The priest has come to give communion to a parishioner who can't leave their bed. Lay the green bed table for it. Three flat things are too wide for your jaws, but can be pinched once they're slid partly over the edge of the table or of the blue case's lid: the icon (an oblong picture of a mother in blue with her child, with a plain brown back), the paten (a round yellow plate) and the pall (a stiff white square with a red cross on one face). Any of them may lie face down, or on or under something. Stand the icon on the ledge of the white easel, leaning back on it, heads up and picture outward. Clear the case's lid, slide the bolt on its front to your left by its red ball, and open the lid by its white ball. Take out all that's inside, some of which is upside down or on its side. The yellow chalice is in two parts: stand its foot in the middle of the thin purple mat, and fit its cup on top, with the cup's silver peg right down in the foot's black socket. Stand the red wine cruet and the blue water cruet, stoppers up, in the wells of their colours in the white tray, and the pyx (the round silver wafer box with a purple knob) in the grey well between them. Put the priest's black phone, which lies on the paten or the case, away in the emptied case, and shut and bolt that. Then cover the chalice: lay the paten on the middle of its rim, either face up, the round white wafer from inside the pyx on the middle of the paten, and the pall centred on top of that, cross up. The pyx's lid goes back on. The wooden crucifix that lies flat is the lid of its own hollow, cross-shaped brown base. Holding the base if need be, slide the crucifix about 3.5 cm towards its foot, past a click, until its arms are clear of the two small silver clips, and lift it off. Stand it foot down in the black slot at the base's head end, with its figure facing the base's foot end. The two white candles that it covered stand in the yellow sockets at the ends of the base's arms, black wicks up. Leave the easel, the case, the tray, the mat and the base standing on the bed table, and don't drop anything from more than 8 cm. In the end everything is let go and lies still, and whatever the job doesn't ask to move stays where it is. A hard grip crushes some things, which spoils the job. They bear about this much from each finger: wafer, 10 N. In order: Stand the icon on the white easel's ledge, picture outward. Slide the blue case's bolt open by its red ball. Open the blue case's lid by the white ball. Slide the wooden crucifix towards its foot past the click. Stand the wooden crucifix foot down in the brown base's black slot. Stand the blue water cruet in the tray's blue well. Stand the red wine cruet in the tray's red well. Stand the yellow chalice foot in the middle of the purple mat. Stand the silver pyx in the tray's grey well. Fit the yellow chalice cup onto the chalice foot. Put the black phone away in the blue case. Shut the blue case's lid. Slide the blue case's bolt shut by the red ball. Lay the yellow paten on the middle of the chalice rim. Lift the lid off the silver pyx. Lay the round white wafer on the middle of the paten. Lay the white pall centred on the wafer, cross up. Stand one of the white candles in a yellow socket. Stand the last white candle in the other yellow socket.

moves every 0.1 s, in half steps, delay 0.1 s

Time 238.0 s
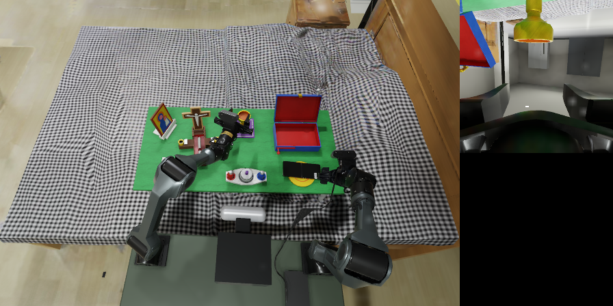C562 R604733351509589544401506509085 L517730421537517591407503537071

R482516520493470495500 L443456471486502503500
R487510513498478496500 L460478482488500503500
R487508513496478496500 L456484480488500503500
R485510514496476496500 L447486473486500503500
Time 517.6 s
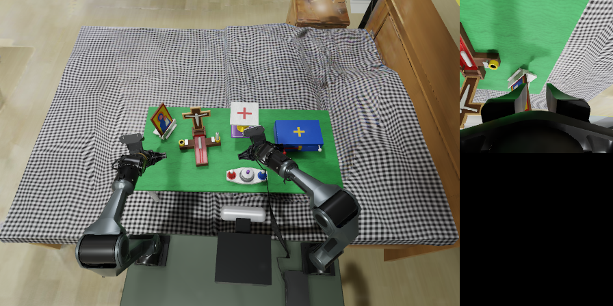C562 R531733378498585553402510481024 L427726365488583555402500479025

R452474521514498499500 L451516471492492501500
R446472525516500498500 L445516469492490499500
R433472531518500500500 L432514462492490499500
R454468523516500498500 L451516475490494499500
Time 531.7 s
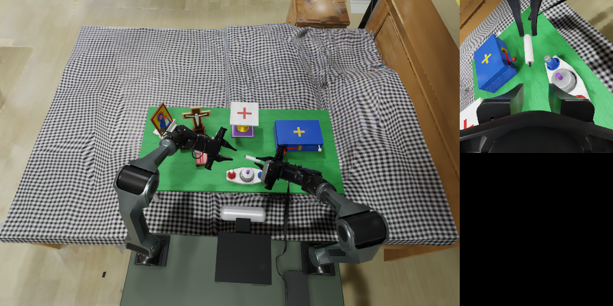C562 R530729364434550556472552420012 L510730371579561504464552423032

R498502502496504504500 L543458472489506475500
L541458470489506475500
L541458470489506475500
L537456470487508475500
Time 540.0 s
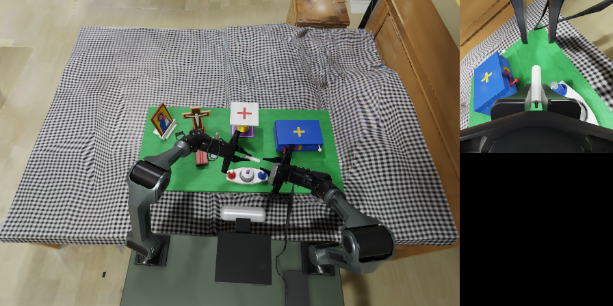C562 R535726359433550555470550419029 L525731368585552498468550419012

hold
hold
hold
hold
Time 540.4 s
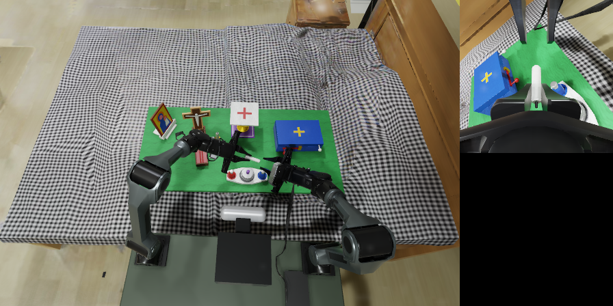C562 R535726360434550556469549419029 L525731368585552498468550419012

R526502495502514498500 L477504512509504507500
R552502493504528498500 L454506525516508515500
R573500491504542498500 L431508535524514524500
R582498494504548498500 L418508546531516529500
R586498494502550500500 L418508544533518531500
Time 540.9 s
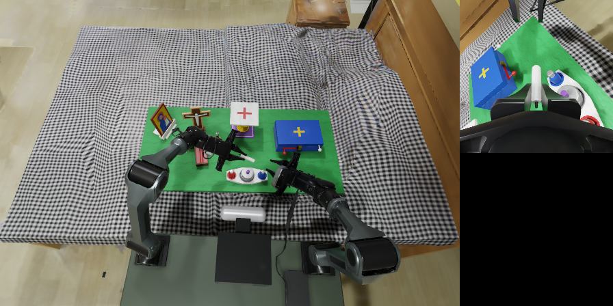C562 R543726358444550566457551425029 L519733371581558497460552425012

R586500494502550500500 L422508544533518533500
R584502492498548500500 L426506541535518533500
R584502492496548498500 L428506543537518532500
R577502488492546501500 L428506543539518532500
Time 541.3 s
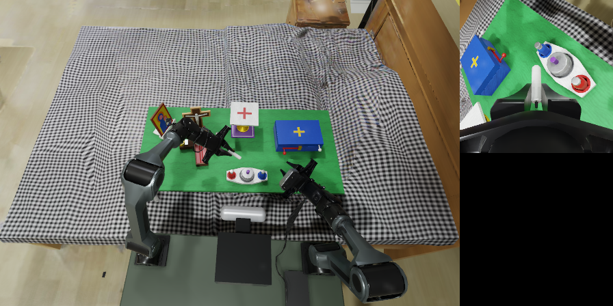C562 R558726357466549580436551442029 L507734376570571498443555439012

R573504489490544503500 L428506547540518534500
R569504489488542505500 L430504547540518534500
R567504489486540505500 L430504549542516534500
R563502490485538508500 L431502551542516534500
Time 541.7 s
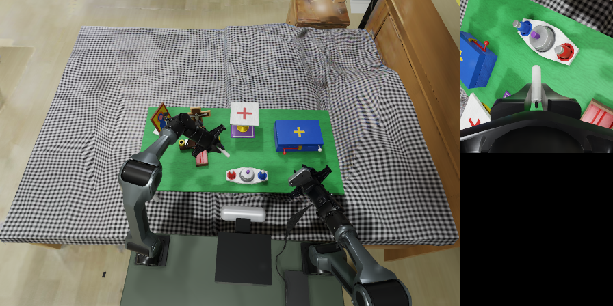C562 R571727355488554583421545459029 L497736379558582502428552455012

R564496494485538510500 L429502555544516534500
R562490498485538512500 L427502559546516534500
R560490500483536510500 L426500566548516535500
R558490500483534512500 L426500568550516535500
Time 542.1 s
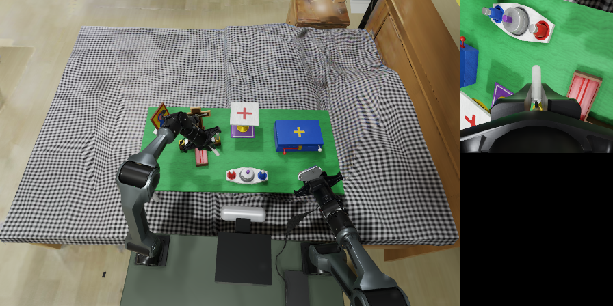C562 R582728351503563578409533477029 L488738383545589508415545472012

R558490500483534512500 L424500566548518535500
R559492502483532512500 L422500566550518535500
R559494502483532512500 L420500568550518537500
R561496504483532514500 L419500570552518537500
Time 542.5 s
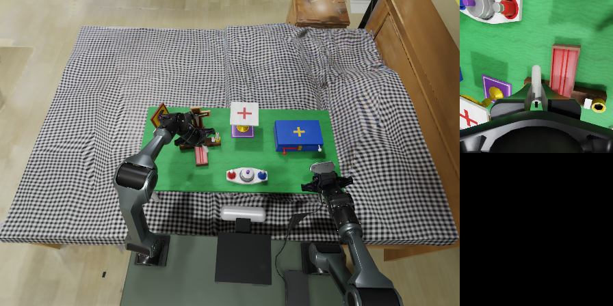C562 R590728349511572568402520496029 L478739387532593519407535489012

R562496502483532514500 L417498575552520537500
R562496502485532514500 L415494575552520537500
R559496502487528511500 L419490574550518535500
R551496503491522507500 L432486569545516528500
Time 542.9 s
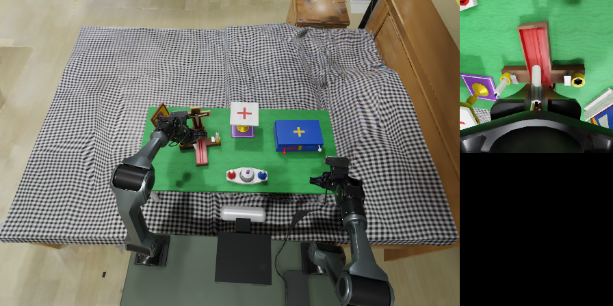C562 R598728348515580558401507515029 L467742392520593530402520504012

R545498504492516505500 L442482564541514524500
R539498504494510503500 L448480561536512521500
R535498505494508501500 L454478559534510519500
R531498505494506499500 L459478556534510517500
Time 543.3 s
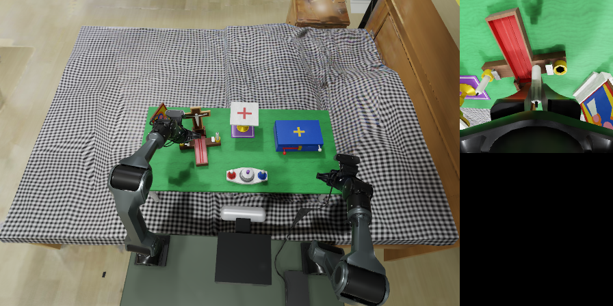C562 R603728348515583554404500526029 L460743396515592537401511511012

R528498503496504496500 L463478552532508517500
R528498503496504496500 L467478551532508515500
R526498503496504496500 L467476551532508515500
R526498503496504496500 L467476551532508515500
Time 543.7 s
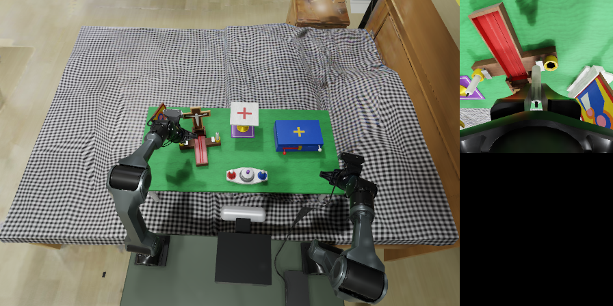C562 R605727347514585552405497531029 L457744398512590541401507514012

R526498503495502494500 L469476551530508515500
R522498504497500494500 L475474549527508513500
R519498504497498492500 L480474544527508511500
R517498504497498492500 L484474544525506510500
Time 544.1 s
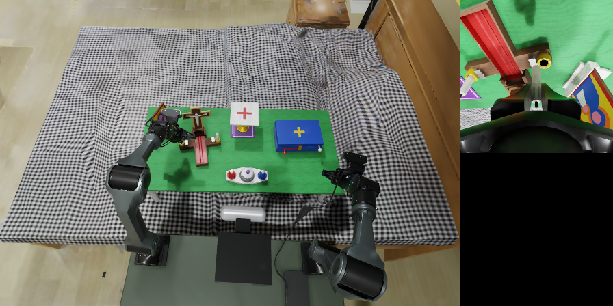C562 R607727347514585551406496534029 L454744399511590543401505516012

R517498504497498492500 L484474544525506510500
R515498505497498492500 L486474544525504508500
R514498503497498492500 L486474544525504508500
R510500501497498494500 L488476539523504506500
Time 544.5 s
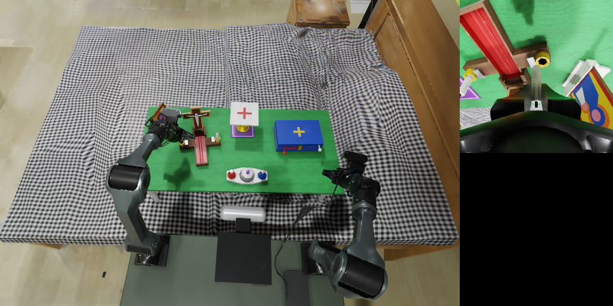C562 R607727348515585550406497533029 L454744400510589544401503517012

R506500501 L493478531519504504500
L498484524514502503500
L500488516510500501500
L501492510
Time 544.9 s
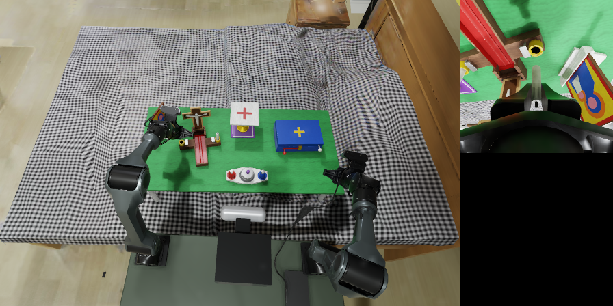C562 R608727348516586549405499533029 L452742403509586550402499519012

L500496504
hold
hold
hold
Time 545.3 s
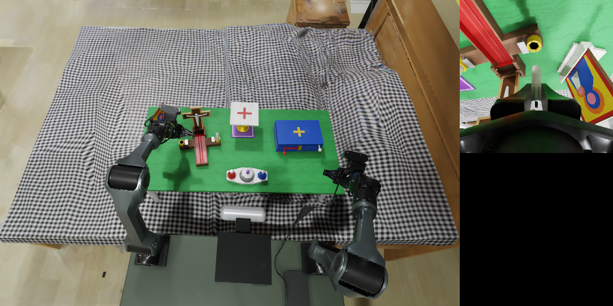C562 R608727348516586549405499533029 L452742404509585552402498519012

hold
L500508498498500500500
L502518498
L502528498496500500500
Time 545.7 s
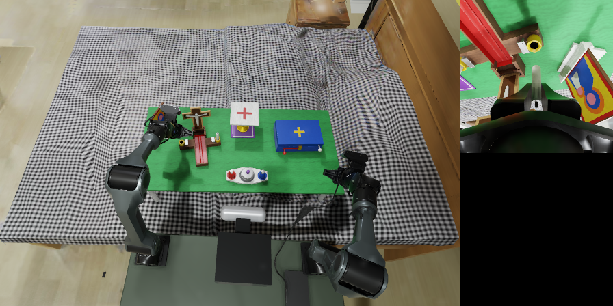C562 R608727348516586549405499533029 L452742404509585552402499518012

L502536496494500501500
L502542496492500501500
L501542494492500501500
L502534496494500501500
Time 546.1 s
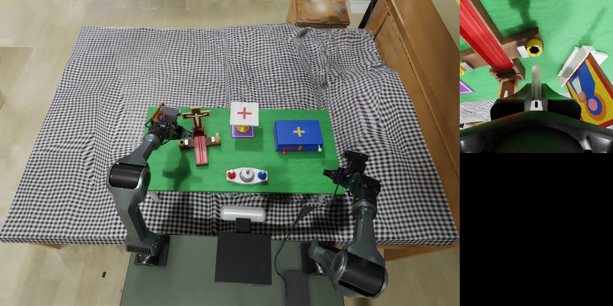C562 R608727348516586549405499533029 L452745404509585551402499518012

L504530496
L504530496494502501500
L504532496494502501500
L503526494494502501500
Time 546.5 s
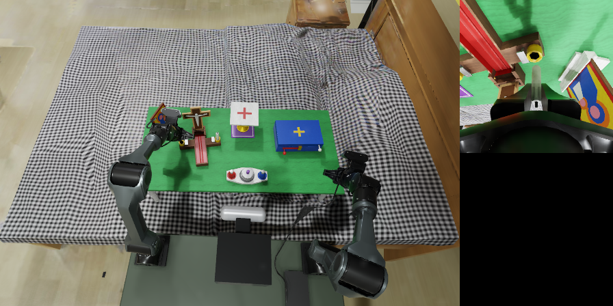C562 R608727348516586549405499533029 L452748404508586550402499518012

L504520496
L504516496
L504514496
L504518496
L504522496
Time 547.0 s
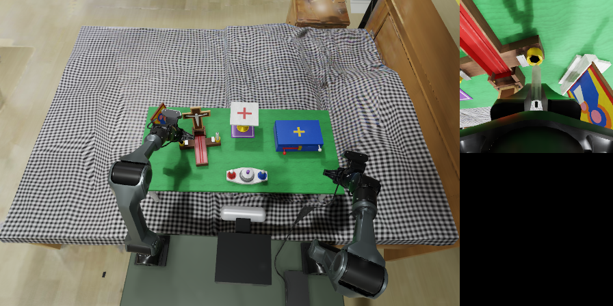C562 R608727348516586549405499533029 L452749404508586550402499518012

L502524496
L502522496
L502518498
L502514498
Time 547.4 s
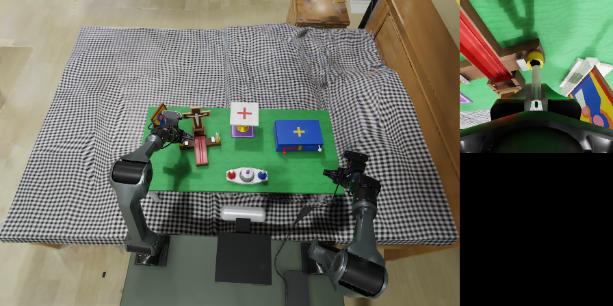C562 R608727348516586549405499533029 L452751404508587549402499518012

L502510496
L502508496
L502508496
L502508498
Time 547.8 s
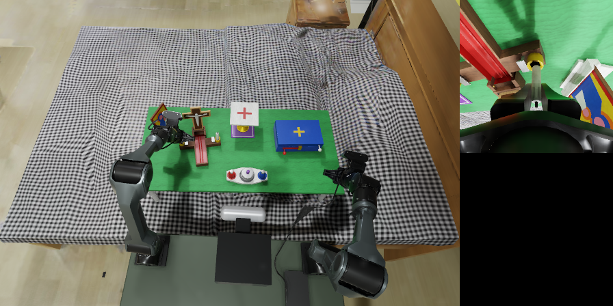C562 R608727348516586549405499533029 L452752404509587549402499518012

L502506498
L500504498
hold
hold
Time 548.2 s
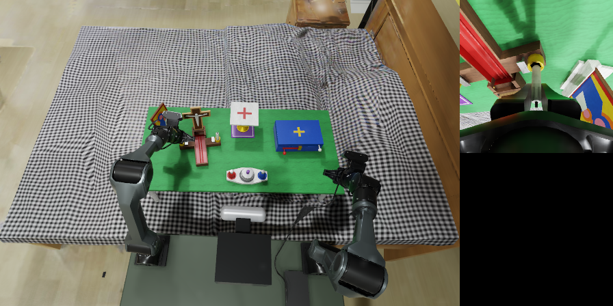C562 R608727348516586549405499533029 L452752404509587549402500518012

L502502498
L504498496
L504496498
L504496498
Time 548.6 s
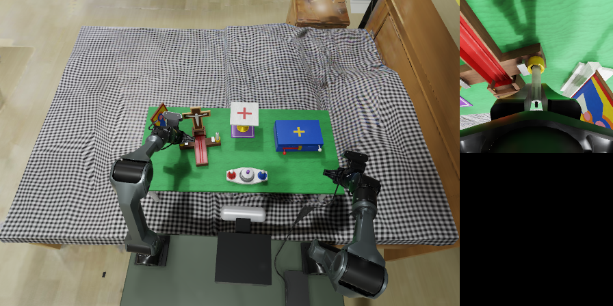C562 R608727348516586549405499533029 L452753403509587548402500518012

L504498500
L504502500
L504502500
hold
hold
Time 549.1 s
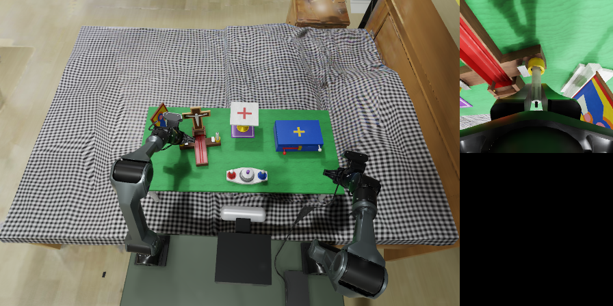C562 R608727348516586549405499533029 L452754403509587548402500519012

L504498502
L504498502
hold
hold
L500502502
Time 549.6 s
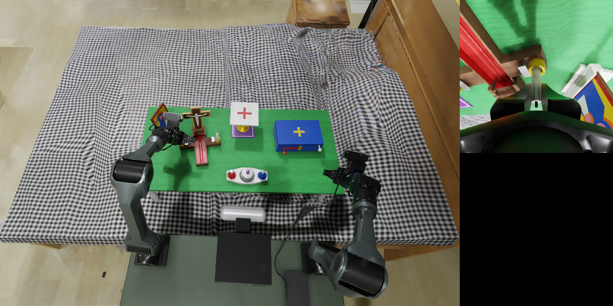C562 R608727348516586549405499533029 L453754403509587548402500518012

L500508502
L500512502
L500514502
L500510502
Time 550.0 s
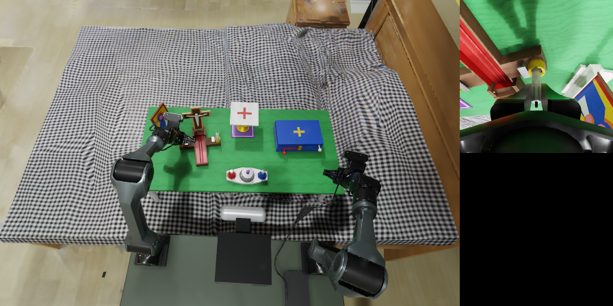C562 R608727348516586549405499533029 L453755403509587548402499519012

L500506500
hold
hold
L500502500500500500515
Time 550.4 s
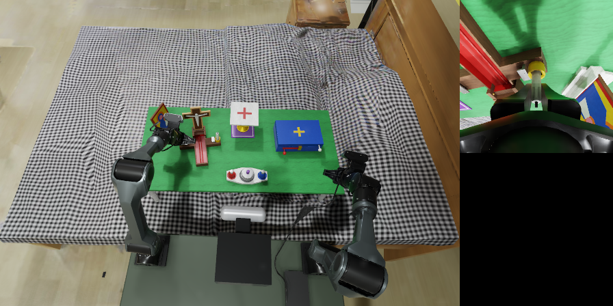C562 R608727348516586549405499533029 L453756403509587548402499519012

L500502500500500500515
L500502500500500500510
hold
hold
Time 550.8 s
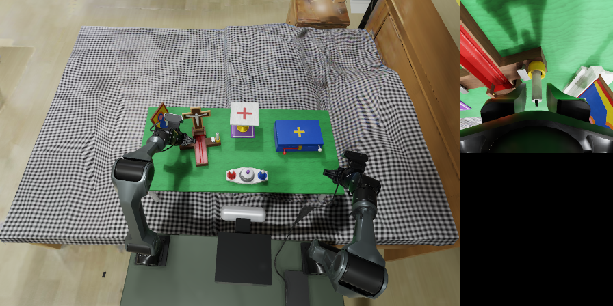C562 R608727348516586549405499533029 L453756403509587548402499519026

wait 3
L499480492
L496462484
L496446476
L495434474
L496452480
L497472486
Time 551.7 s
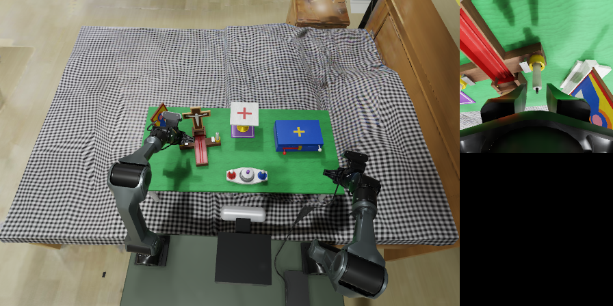C562 R608727348516586549405499533029 L452749401509587549402499519026

L497488492
L499494494
L497492494
L497492494
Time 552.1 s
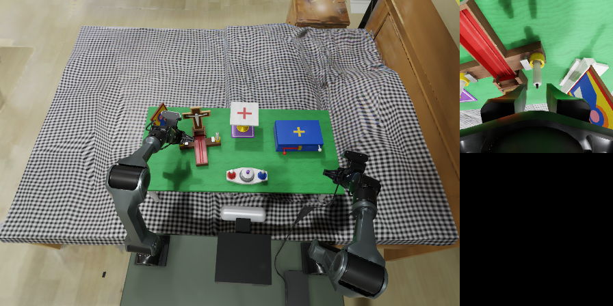C562 R608727348516586549405499533029 L452747400509587549402499519026

L498494496
L500496498
hold
hold
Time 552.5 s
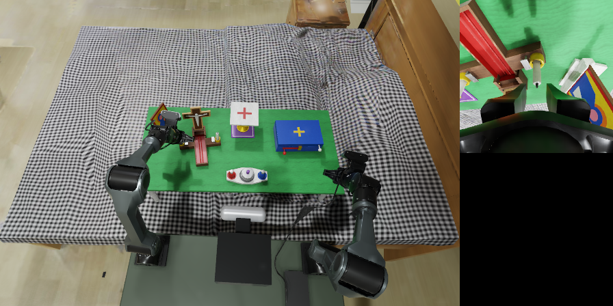C562 R608727348516586549405499533029 L452747399509587548402499519026

hold
L484492483500496500500
L468484465500492500500
L451478449500486500500
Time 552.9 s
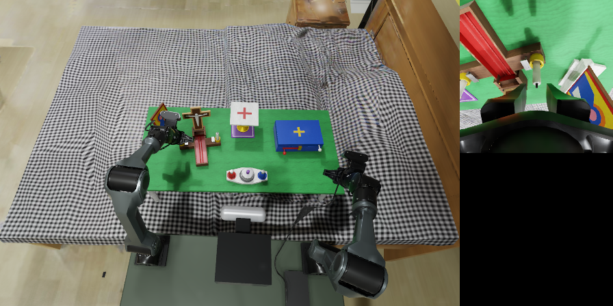C562 R608727348516586549405499533029 L452746398508587548402499518026

L440476442502482500500
L438478444502480500500
L438480442500478500500
L438482444500476500500
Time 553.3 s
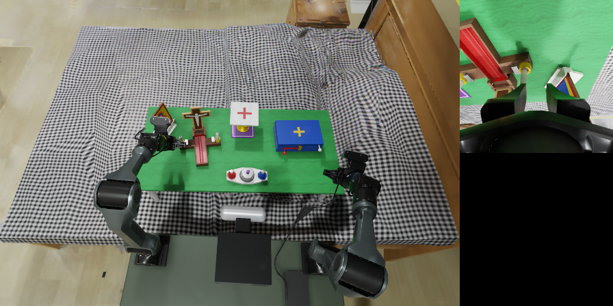C562 R608727348516586549405499533029 L444740388504586550400499509026

L436482440500476500500
L454494458498482500500
L454494458498482500500
L449494453498480500500
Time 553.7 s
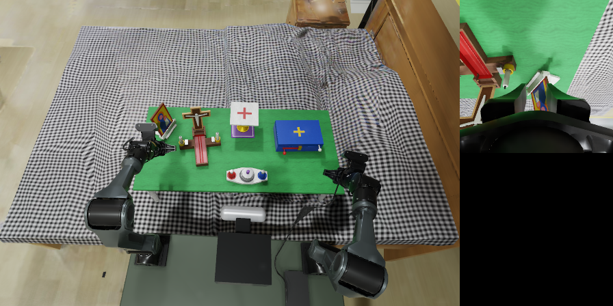C562 R608727348516586549405499533029 L435735380498585552400500497026

L442490441498478500500
L456498458496484500500
L456498458496484500500
L451496453496482500500
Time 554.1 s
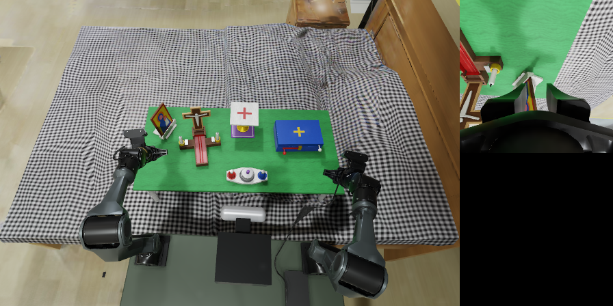C562 R608727348516586549405499533029 L428731372493584553401500487026

L444496445496480500500
L456502460496484500500
L463506468494488501500
L467508471494492501500
